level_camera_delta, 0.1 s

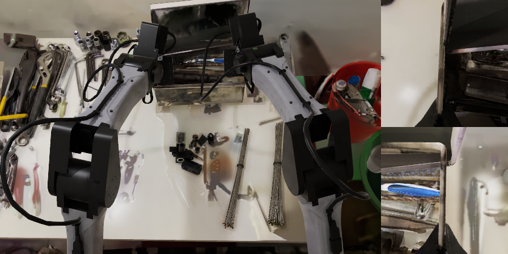R 114 782 596, 1 80 60, 100 -3 2, 2. L -113 777 569, -3 81 59, 100 0 4, 3. Camera 855, -2 89 46, 100 3 0

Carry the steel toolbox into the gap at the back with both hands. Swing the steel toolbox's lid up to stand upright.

R498511498498501503498 L503510501500505499497
